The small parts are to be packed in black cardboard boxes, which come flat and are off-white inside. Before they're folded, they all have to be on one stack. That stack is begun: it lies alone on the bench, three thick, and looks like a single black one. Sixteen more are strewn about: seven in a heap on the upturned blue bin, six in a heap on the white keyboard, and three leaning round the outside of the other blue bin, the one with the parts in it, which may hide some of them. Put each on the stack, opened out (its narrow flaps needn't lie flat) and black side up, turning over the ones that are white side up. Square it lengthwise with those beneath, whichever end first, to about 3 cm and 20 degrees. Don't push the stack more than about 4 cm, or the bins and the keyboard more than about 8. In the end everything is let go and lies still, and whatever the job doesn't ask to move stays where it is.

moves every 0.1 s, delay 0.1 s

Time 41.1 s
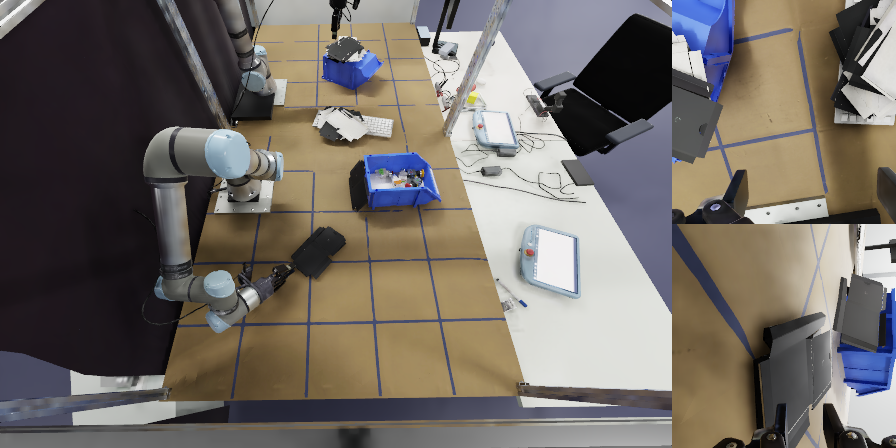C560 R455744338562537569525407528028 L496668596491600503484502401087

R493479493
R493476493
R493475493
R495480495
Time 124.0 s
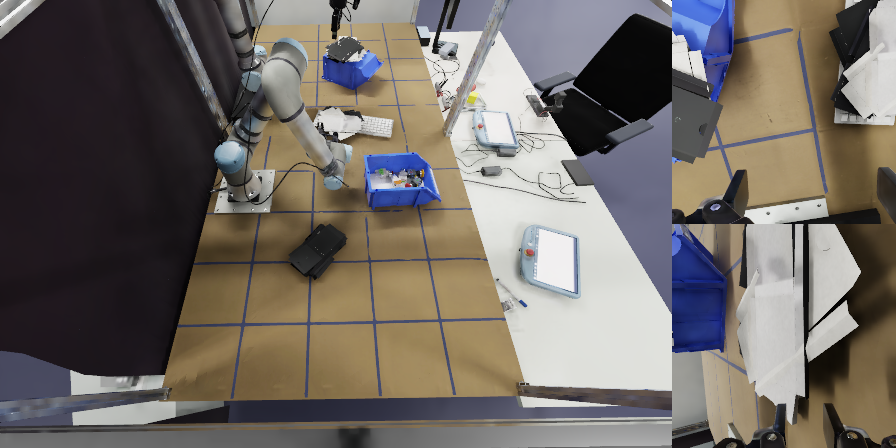C560 R477743521506547588497588453028 L496668596491600503484502401087

R502509519500500500510
R502509519500500500506
R502509520
R502510521
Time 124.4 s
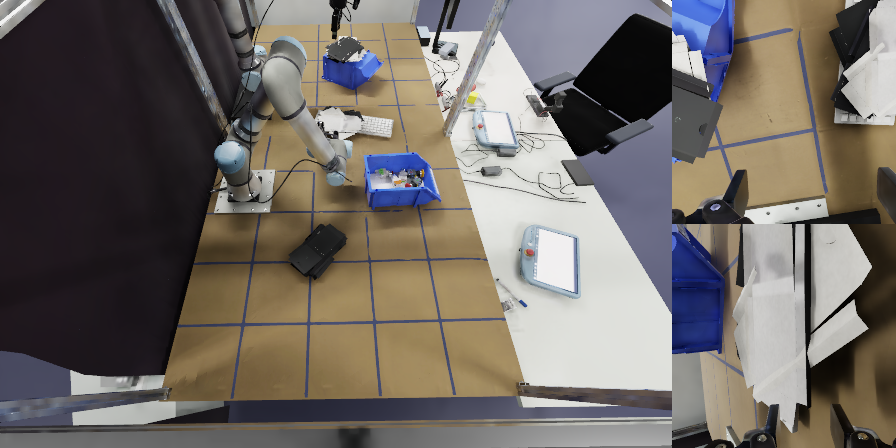C560 R478745525506547588497588453037 L496668596491600503484502401087

R502510521
R502511522
R502510519
R502508515
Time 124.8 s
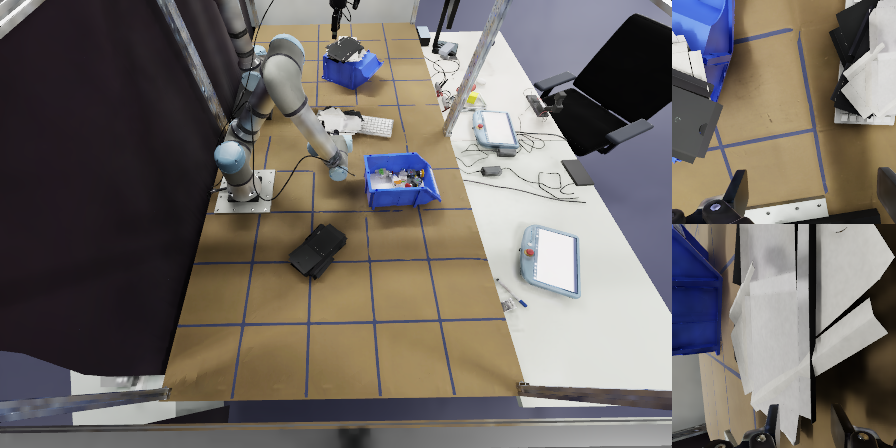C560 R478747530506547588497588453038 L496668596491600503484502401087

R502506511
R502504508500500500477
R501503506500500500477
R501502505500500500477
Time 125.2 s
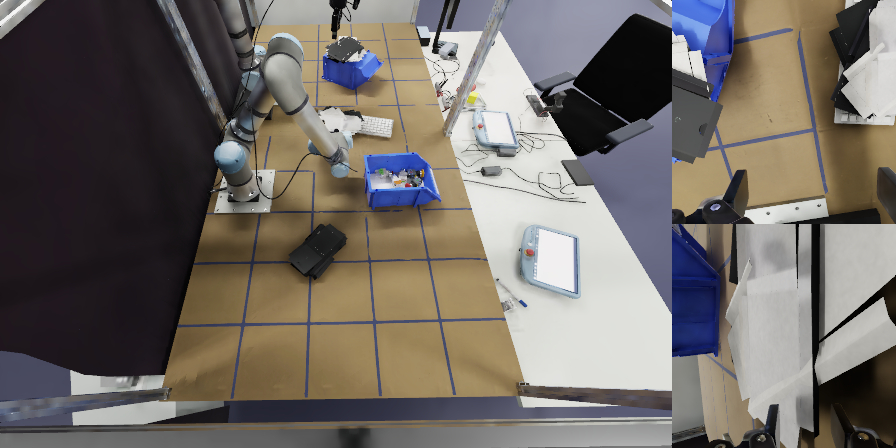C560 R478749534506547588497588453038 L496668596491600503484502401087

R501501504
R501494502503500500481
R501488500506500500495
R501487499506500499500
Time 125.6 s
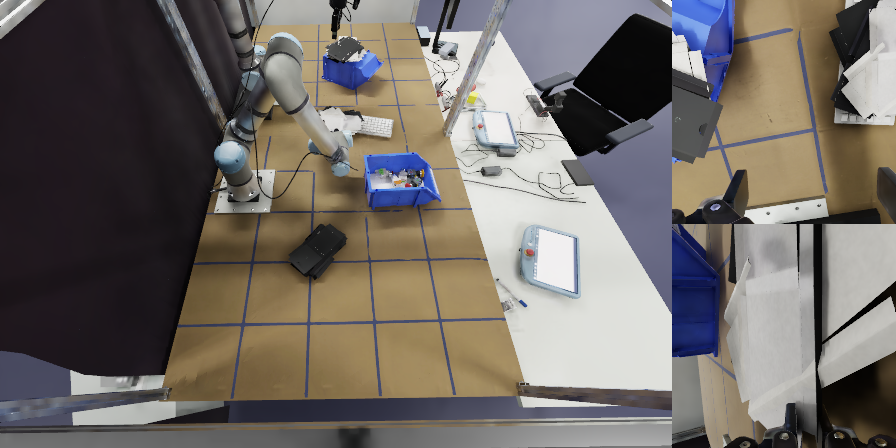C560 R478749535506546588497589454015 L496668596491600503484502401087

R501483500508500499492
R500481501509500499494
R500484501508500500500
R500483502509500500493
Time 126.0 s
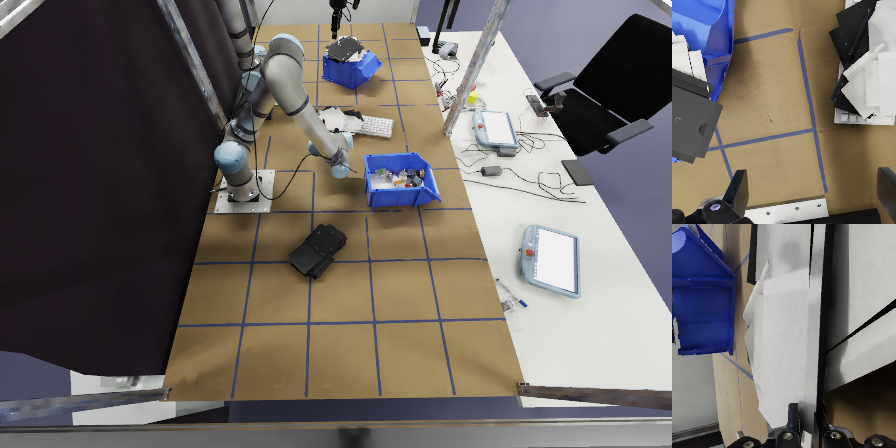C560 R478746535506541591497591459010 L496668596491600503484502401087

R500482503510500500495
R500484503508500499493
R500487502506500499493
R500486500506500499494
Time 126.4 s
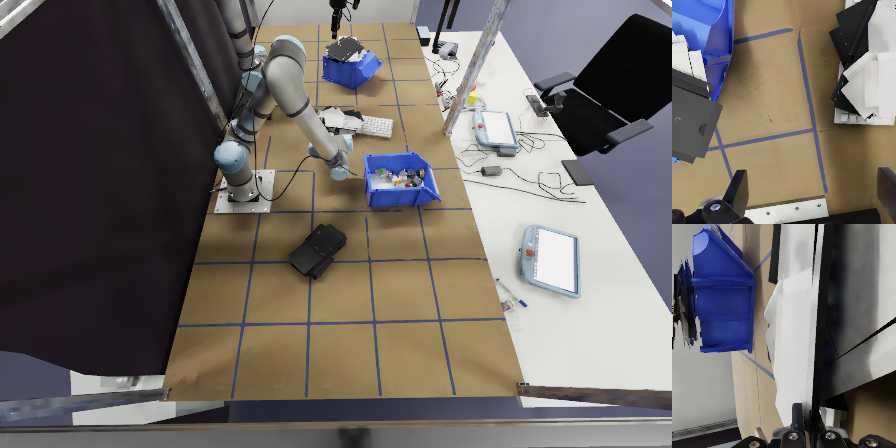C560 R478742535506534594497594466005 L496668596491600503484502401087

R500483498507500499495
R500481497508500499500
R500478496509500500500
R499477495510500500500
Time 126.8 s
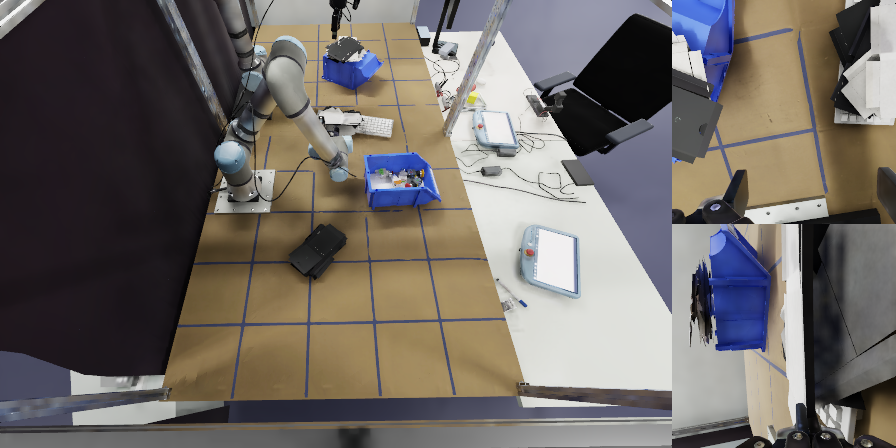C560 R478738535506529596498596471001 L496668596491600503484502401087

R500478495509500500500
R500483496507500500498
R500489497504500500498
R500494498
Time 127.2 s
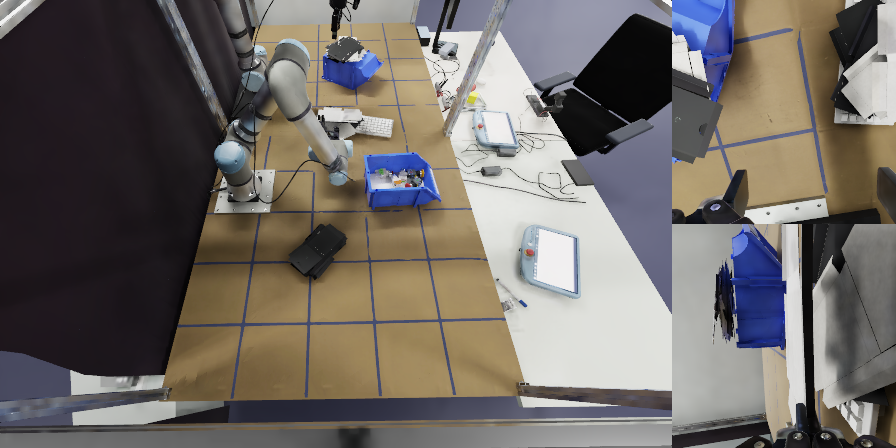C560 R478733534506522597498598478001 L496668596491600503484502401087

R500497499
R500498499
hold
hold
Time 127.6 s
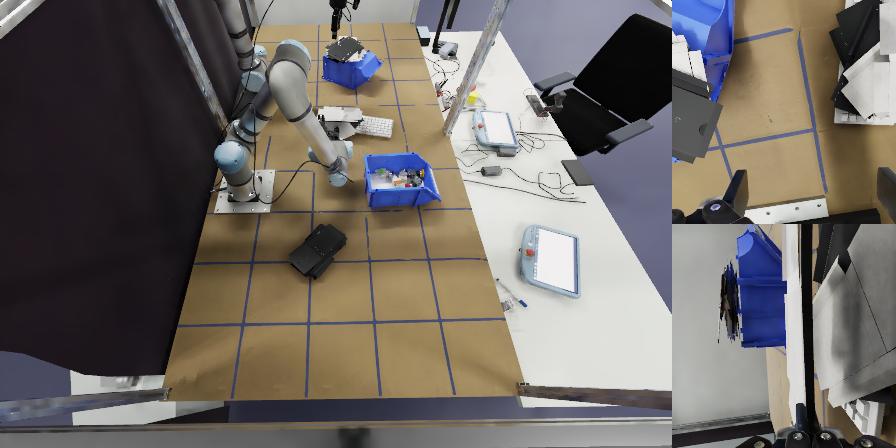C560 R478732534506521598498598479001 L496668596491600503484502401087

hold
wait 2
R508496498502501494498
R530483490505502480498
R559462477508504460498
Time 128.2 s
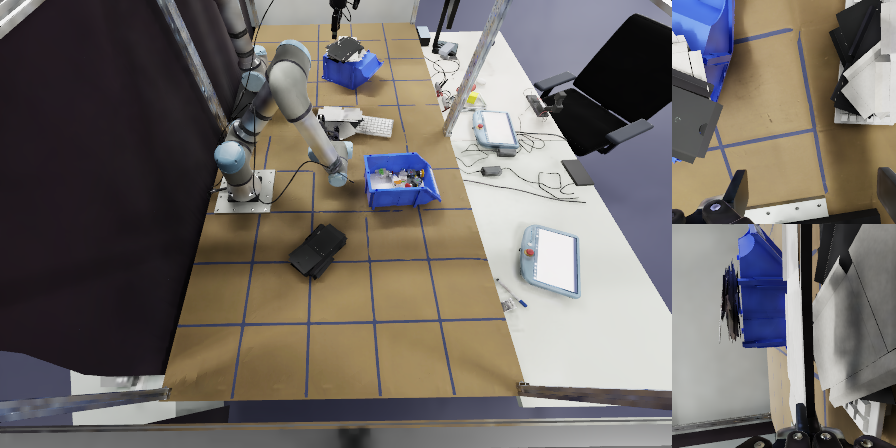C560 R479732534507520598499598480001 L496668596491600503484502401087

R586438460511505437498
R601416441511505417498
R581428449508504430498
R576419437505502422498
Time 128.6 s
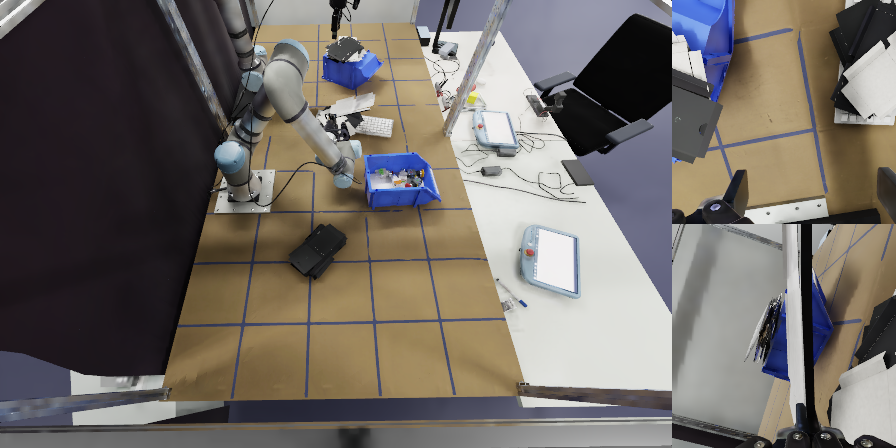C560 R497719526516506598541590488001 L496668596491600503484502401087

R564417429502499418498
R556417422498497414498
R544425423495496419498
R529443436493496435498
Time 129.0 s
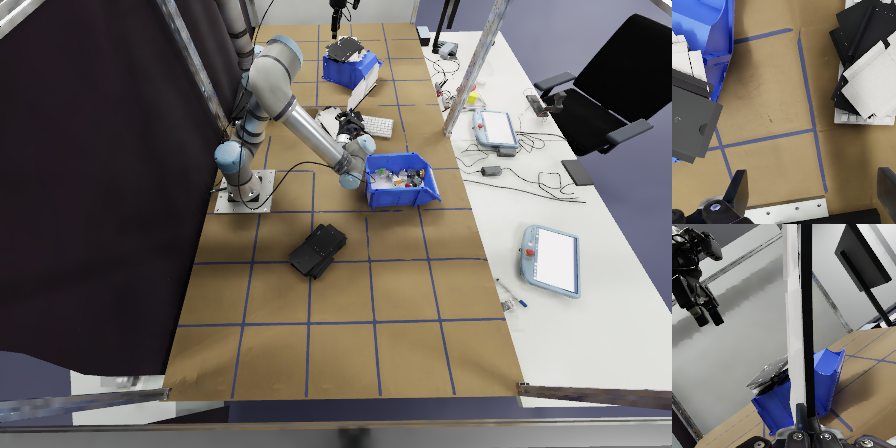C560 R514700510516490598588546490001 L496668596491600503484502401087

R517463456494497456498
R509479474496498473498
R505489486497499486498
R503494494498500493498
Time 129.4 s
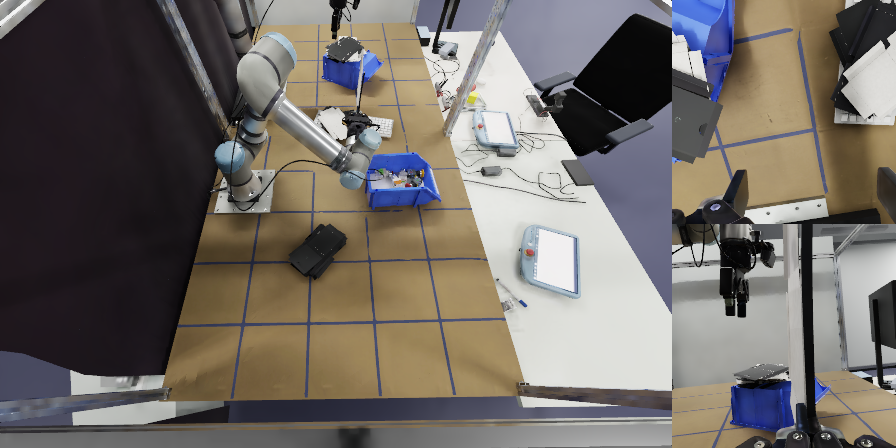C560 R519689498509489599600504492001 L496668596491600503484502401087

R502496497499500496498
R501498499
hold
hold
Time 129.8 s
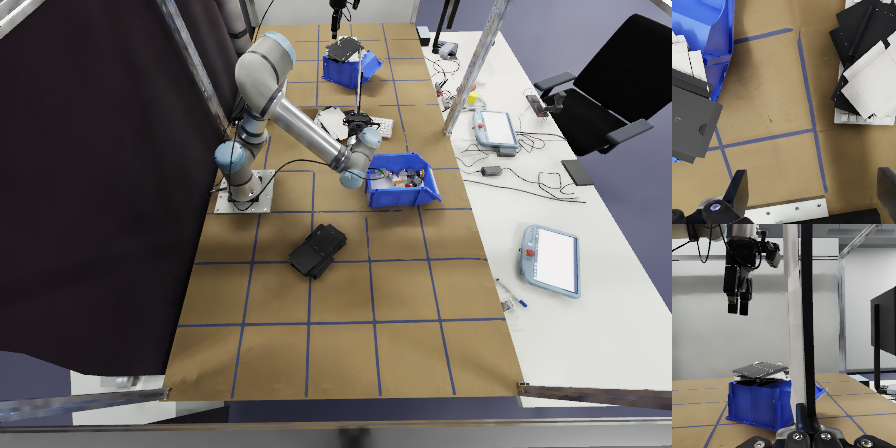C560 R520688497508490599600499492001 L496668596491600503484502401087

hold
R500500498500500499498
R500499492500498495498
R501498482501496488498
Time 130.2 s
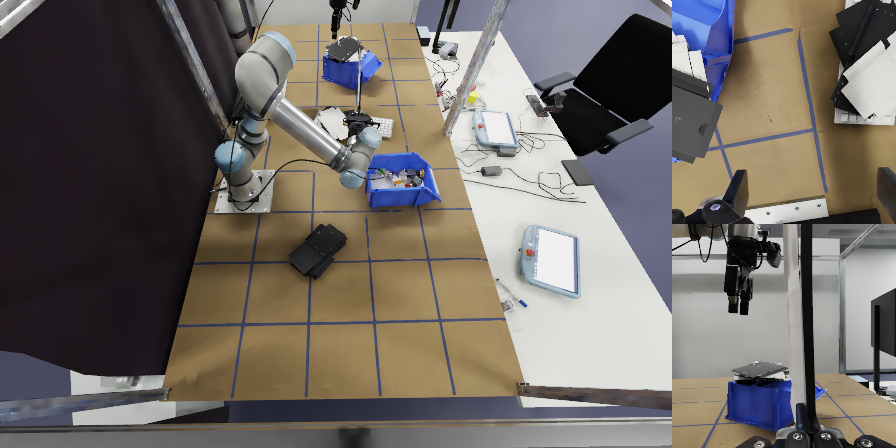C560 R520688496508490599600498492001 L496668596491600503484502401087

R501498470501493479498
R500501456501490470498
R498504441501487462498
R494509425501484454498
